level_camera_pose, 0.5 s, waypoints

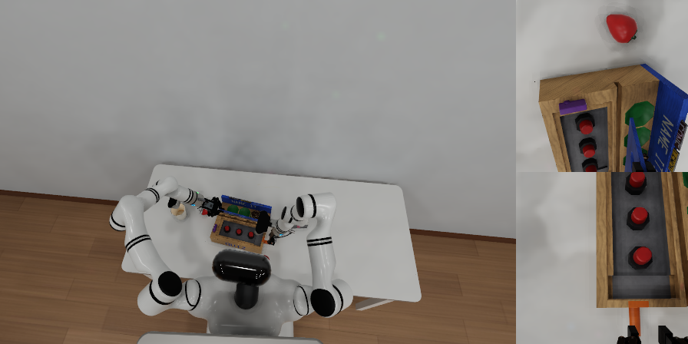R 72 1289 414, -20 98 6, 26 0 96, 27. L -153 1209 519, 56 82 9, 27 -28 92, 5. Camera 1396, 1 86 51, 100 -1 0
R518822353480598506526500596027 L462802380556582509527472592005

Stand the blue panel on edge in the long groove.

R518823353480598505525500597028 L464806380554584498525486596000
